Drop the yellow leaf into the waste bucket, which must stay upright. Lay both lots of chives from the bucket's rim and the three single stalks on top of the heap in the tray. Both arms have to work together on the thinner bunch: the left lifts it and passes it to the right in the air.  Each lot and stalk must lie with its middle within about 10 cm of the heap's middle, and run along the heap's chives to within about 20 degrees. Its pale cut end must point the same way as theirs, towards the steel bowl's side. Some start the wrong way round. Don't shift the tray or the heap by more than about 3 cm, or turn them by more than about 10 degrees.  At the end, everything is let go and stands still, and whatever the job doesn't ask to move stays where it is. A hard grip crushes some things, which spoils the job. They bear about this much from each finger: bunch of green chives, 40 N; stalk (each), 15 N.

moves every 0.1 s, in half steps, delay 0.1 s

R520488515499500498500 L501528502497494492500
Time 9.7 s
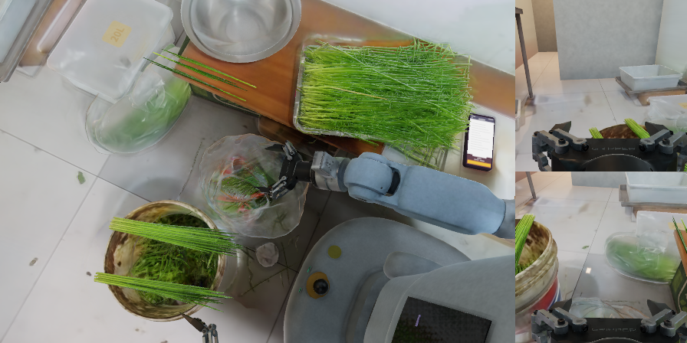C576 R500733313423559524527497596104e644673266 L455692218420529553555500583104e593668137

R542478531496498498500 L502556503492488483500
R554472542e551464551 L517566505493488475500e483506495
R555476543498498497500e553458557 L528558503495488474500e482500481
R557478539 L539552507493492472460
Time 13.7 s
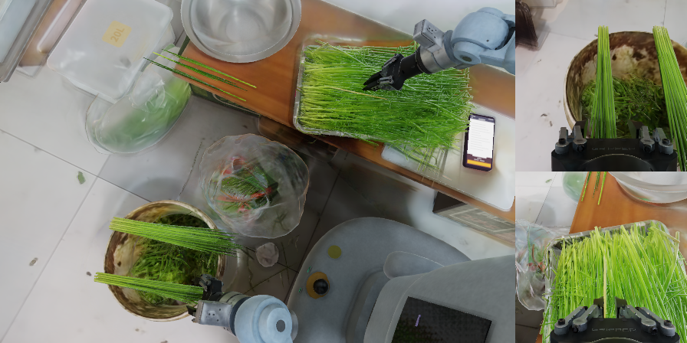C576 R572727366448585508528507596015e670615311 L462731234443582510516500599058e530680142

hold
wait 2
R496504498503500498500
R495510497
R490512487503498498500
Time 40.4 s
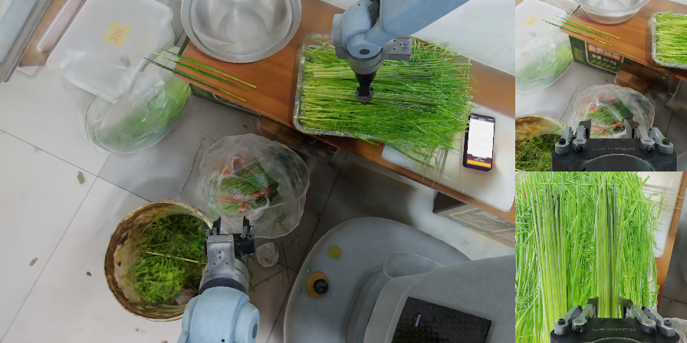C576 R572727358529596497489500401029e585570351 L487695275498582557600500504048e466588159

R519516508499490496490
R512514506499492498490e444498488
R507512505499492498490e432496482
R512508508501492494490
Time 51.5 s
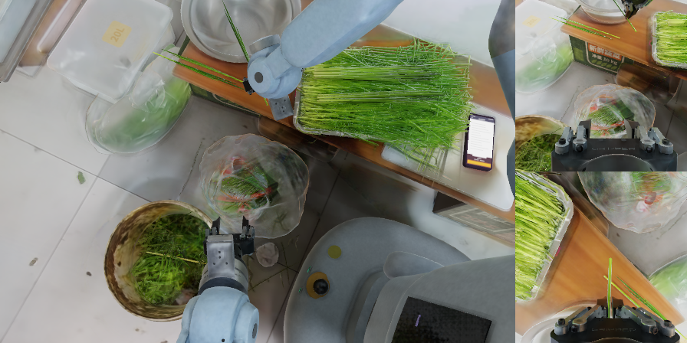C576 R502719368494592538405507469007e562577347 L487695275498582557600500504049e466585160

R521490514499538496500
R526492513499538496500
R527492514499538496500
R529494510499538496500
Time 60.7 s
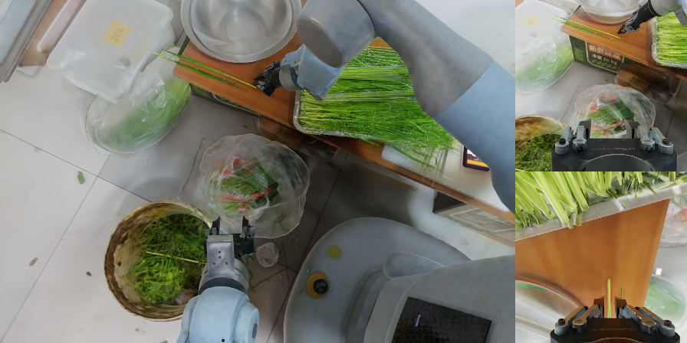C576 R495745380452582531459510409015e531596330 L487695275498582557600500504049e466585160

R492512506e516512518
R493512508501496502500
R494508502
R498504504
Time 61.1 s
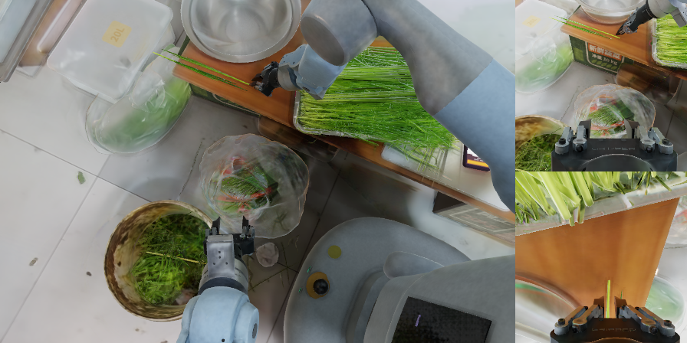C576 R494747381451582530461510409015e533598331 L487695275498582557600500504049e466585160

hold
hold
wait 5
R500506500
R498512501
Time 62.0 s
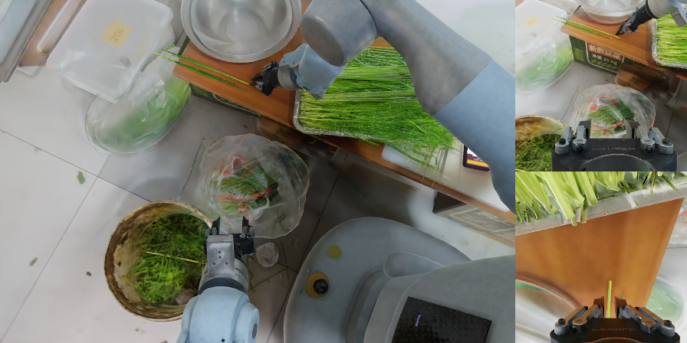C576 R494747381451582530461510408015e533599331 L487695275498582557600500504049e466585160

R498514501
R498514501
R500510503
R498508504
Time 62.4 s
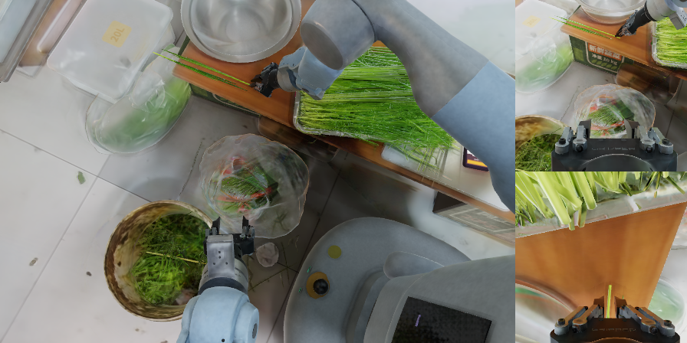C576 R494750382450582530462510408015e533601332 L487695275498582557600500504049e466585160

R495506504e510502510
R496506501e512502511
R497506502
R497506502
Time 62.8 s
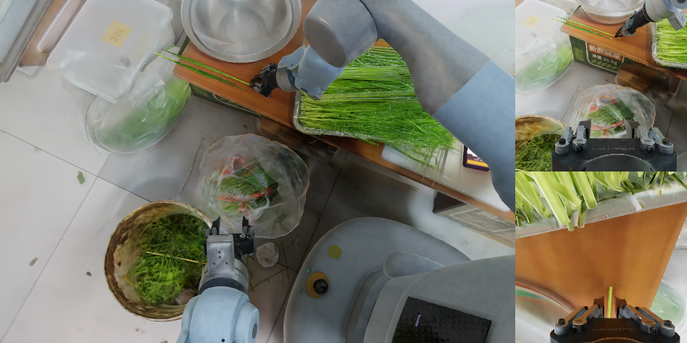C576 R493751382450582530461510408015e534602333 L487695275498582557600500504049e466585160

R497506502
R497506502
R500500500
R500500500
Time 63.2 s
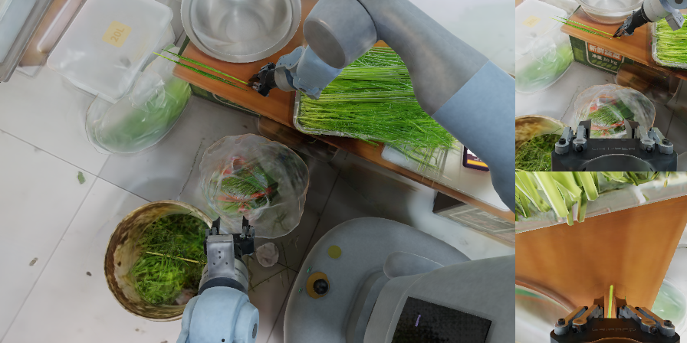C576 R492751383450581530461510408015e534603333 L487695275498582557600500504049e466585160

hold
hold
R500502500
R500504500
R502506499500500500490
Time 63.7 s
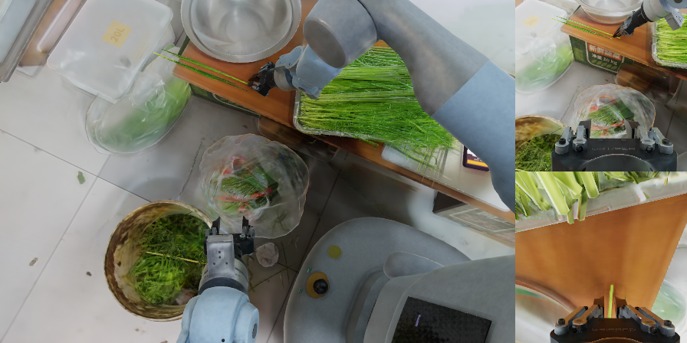C576 R492751383450581530461510408015e534603333 L487695275498582557600500504049e466585160

R503504498500500500490
R503504498500500500494
hold
hold
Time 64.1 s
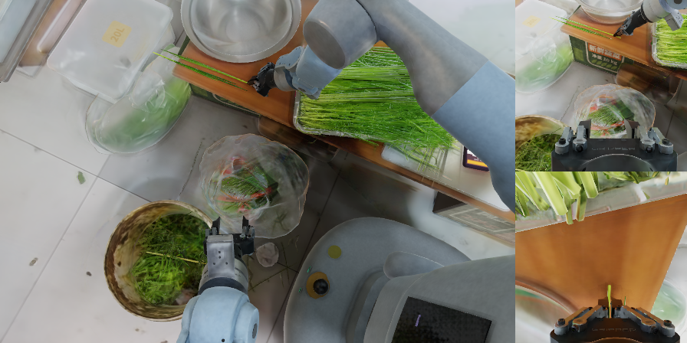C576 R492751383450581530462510408004e534603333 L487695275498582557600500504049e466585160

hold
R502502499500500500507
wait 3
R513482490
R521464481
R518448471501502502500
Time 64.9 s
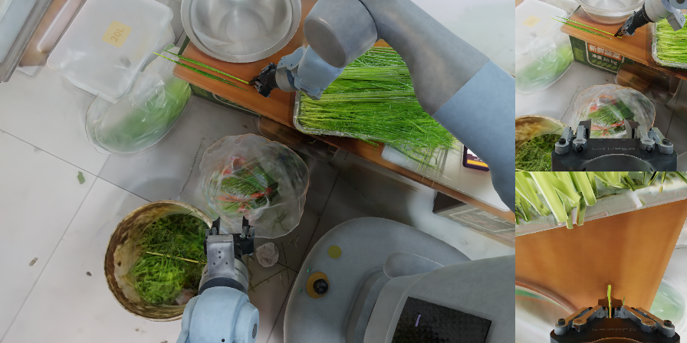C576 R494747381450581531461510409004e534598332 L487695275498582557600500504049e466585160

R510442464
R505440455500502500500
R504438456503504500500e510430497
R505440455503506500500e516432500
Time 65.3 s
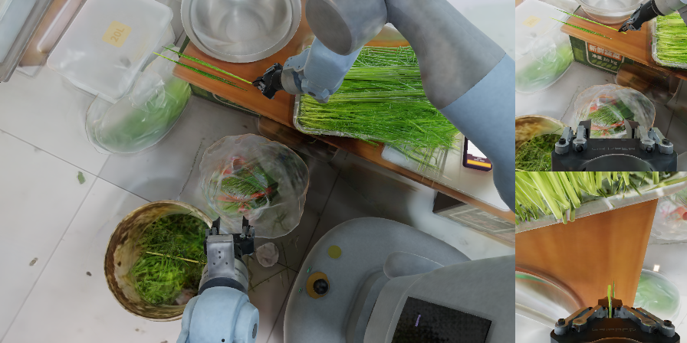C576 R496736375451580533459512410004e534587331 L487695275498582557600500504049e466585160

R505440455498508501500
R509442457500518500500
R515442460502528499500
R516454459499532496500e519446495
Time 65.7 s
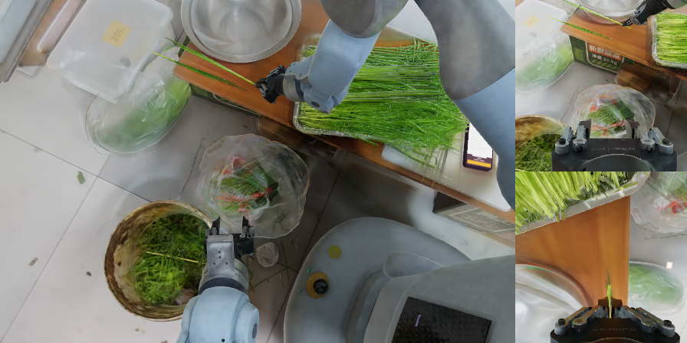C576 R499725368456580541447513416004e536575329 L487695275498582557600500504049e466585160

R519460469498536494500e525456503
R516468475498536497500
R514474479498536497500
R516480482496536495500
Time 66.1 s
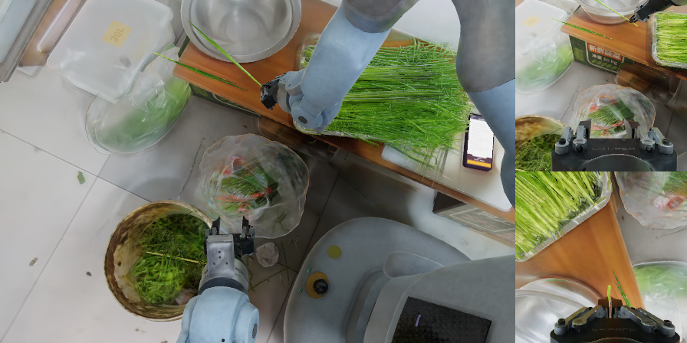C576 R505718363475582551424516437004e539567328 L487695275498582557600500504049e466585160

R512482486498536497500
R513484490499536496500
R511484494498536497500
R508486497498536497500e512500511
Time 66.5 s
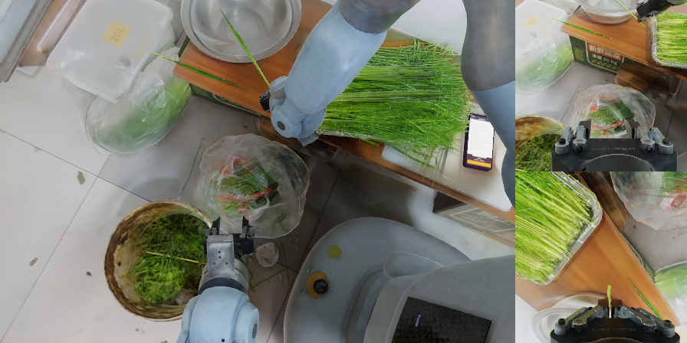C576 R510716361491584554412518457004e540566329 L487695275498582557600500504049e466585160

R510488500498538497500
R512490498497538500500
R513490500497538500500
R517492502497538500500
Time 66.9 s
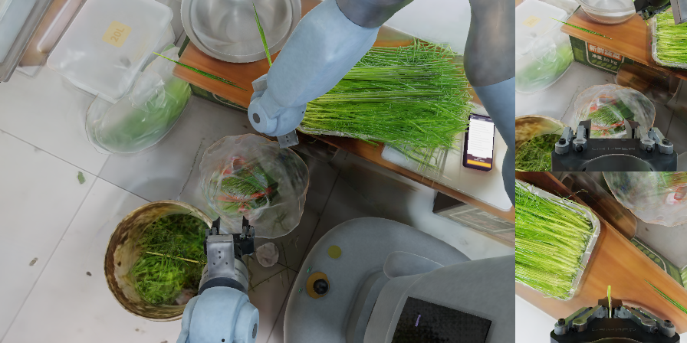C576 R515714361509585552404520483004e542567331 L487695275498582557600500504049e466585160

R515492503497538500500
R519494505499538498500e498504501
R518494506500538500500e497502500
R520494509501538502500
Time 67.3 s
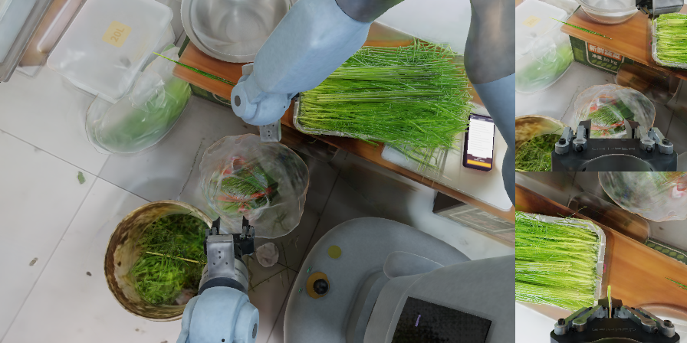C576 R521713361525586544403521513004e543569333 L487695275498582557600500504049e466585160

R525496509501538502500
R527498509500538500500
R527498509500538500500e499502498
R528500513501540502500e495500497
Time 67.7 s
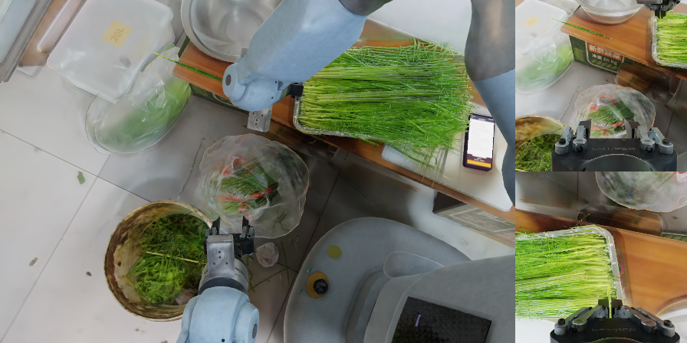C576 R528714360536586535410522537004e544570334 L487695275498582557600500504049e466585160

R528498519504538502500
R531500519506538501500
R538504516504540499500e498506501
R539506517504538499500e492504496
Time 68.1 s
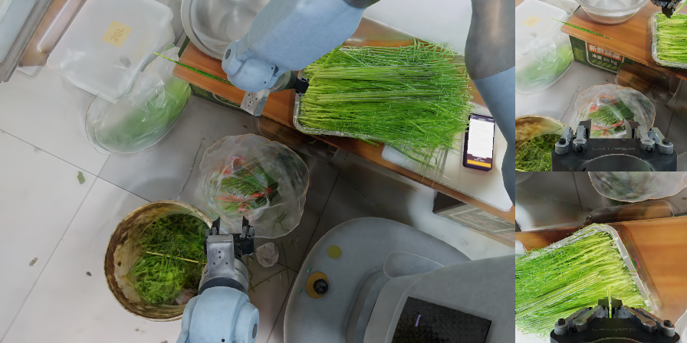C576 R535714362545586525425522562004e545572336 L487695275498582557600500504049e466585160

R538502526507536499500
R541506523506538498500
R543510522506540498500e498516504
R541512523508538497500e482514494
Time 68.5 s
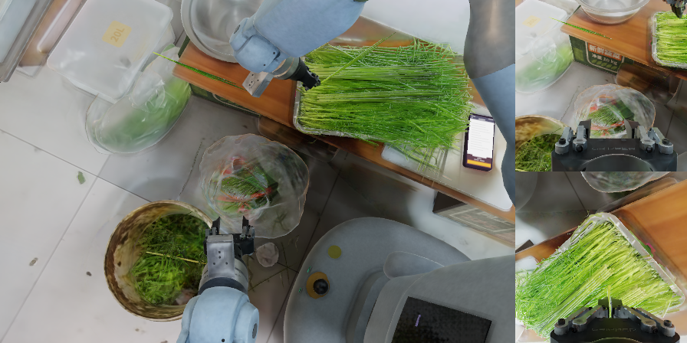C576 R545716365552584512448520583004e545575337 L487695275498582557600500504049e466585160

R540510527509536495500
R538516526509538495500
R537520524509538495500e468530485
R534522524509534493500e461540480
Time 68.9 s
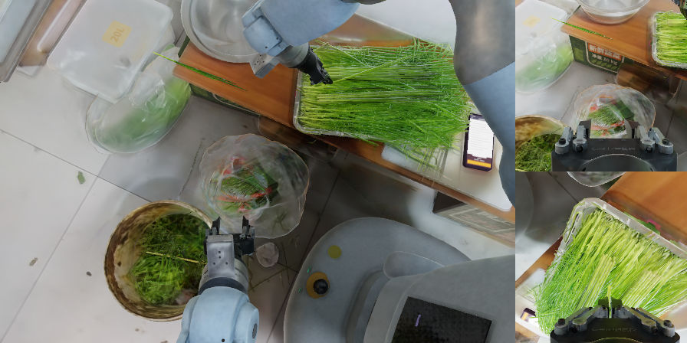C576 R553720367557582502471518594004e542580336 L487695275498582557600500504049e466585160

R527522524509528493500
R519518521508520497500
R510516515508516497500
R506516511505512496500e470536478
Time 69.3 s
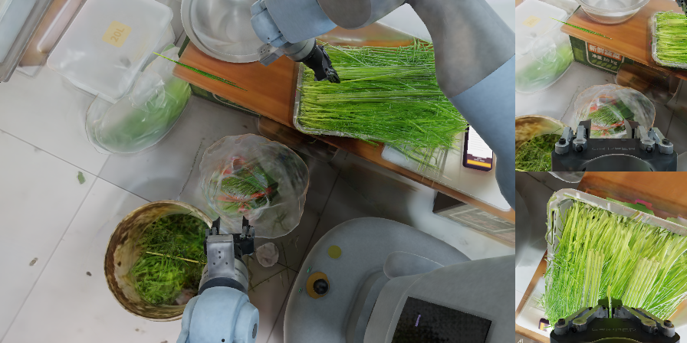C576 R557725369559580495490514599004e536588333 L487695275498582557600500504049e466585160

R506516511503508495500
R504512512505508496500
R502512509505508496500
R501512507503508498500e473530476
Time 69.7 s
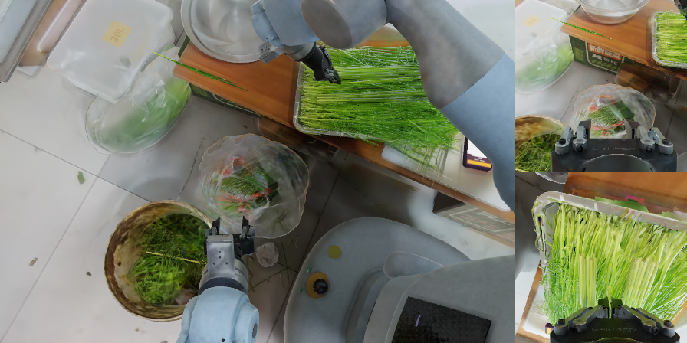C576 R559728370561579492497512599004e532594330 L487695275498582557600500504049e466585160

R501512507503508498500e473532476
R504506512505504496500
R501502507
R497500502e493502491
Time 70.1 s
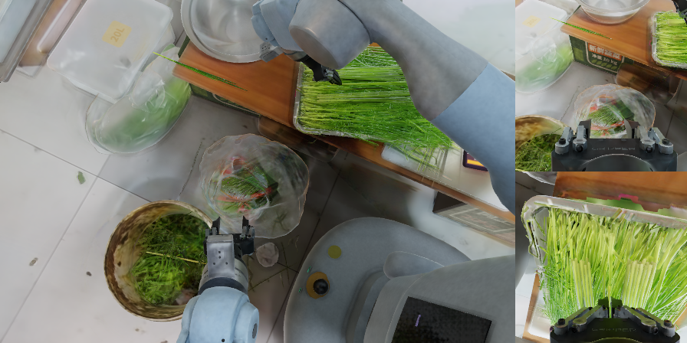C576 R559729370562578491500511599004e530598328 L487695275498582557600500504049e466585160

R495498504
R498498504
R497498502
R497498502
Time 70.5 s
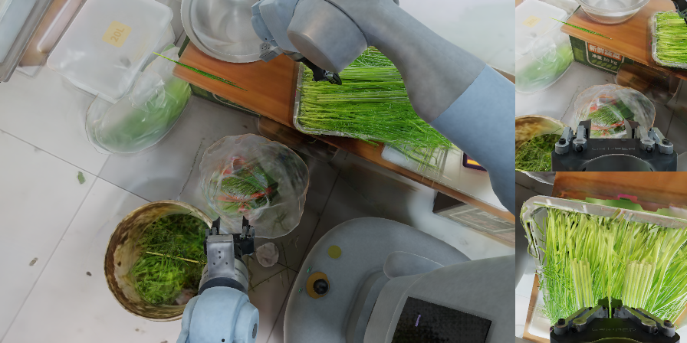C576 R559729371562578492500510599004e529598327 L487695275498582557600500504049e466585160

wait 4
R498500501500500500517
R500500500500500500517
R490474497501500507512e484470480
R482448494502502512500e485438474
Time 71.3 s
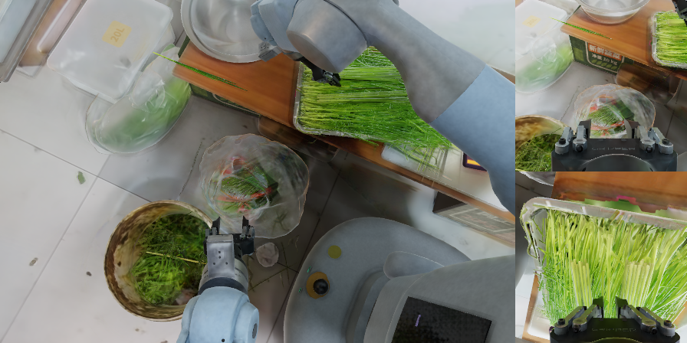C576 R558728370560580491500511599020e529594327 L487695275498582557600500504049e466585160

R463450499505506522500
R448470493505512532500
R444482491502514534500
R440490492503512536500e523444507
